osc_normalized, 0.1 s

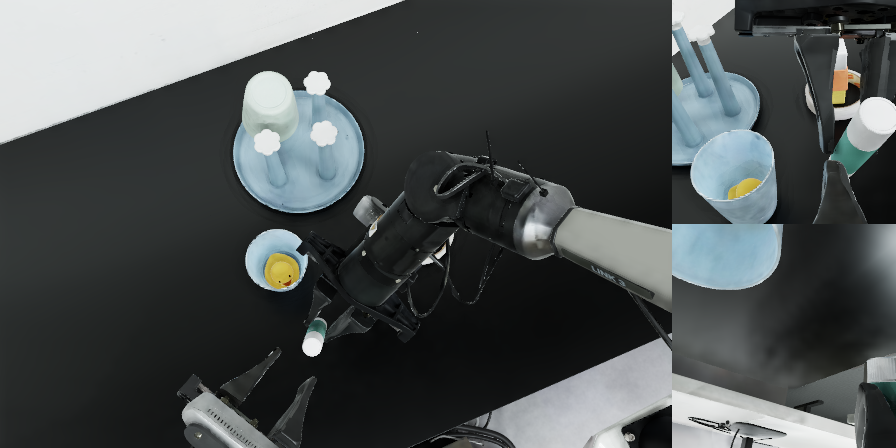R 280 -2 142, -21 65 -73, -88 -45 -14, 18. L 243 53 180, 47 -78 -40, -88 -46 -14, 38. Camera 226 8 765, 23 -10 -97, -41 -91 0

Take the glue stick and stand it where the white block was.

[0.000, 0.000, 0.000, 0.000, 0.000, 0.000, 0.73, 0.000, 0.000, 0.000, 0.000, 0.000, 0.000, 0.22]
